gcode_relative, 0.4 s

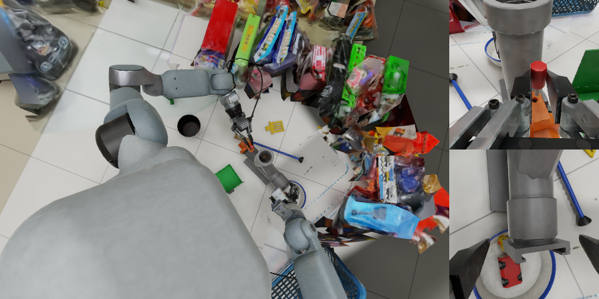R 324 -104 160, 29 39 -88, 90 20 38, 87. L 298 124 207, -3 -91 -40, -100 3 0, 15. Camera 109 29 1191, 8 14 -99, 86 -51 0

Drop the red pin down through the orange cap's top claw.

T1 G91 G1 X0.0 Y0.0 Z0.0 A0.0 B0.0 C0.0 S87.5
T2 G91 G1 X1.1 Y-3.0 Z-1.3 A-0.8 B0.6 C0.6 S0.0
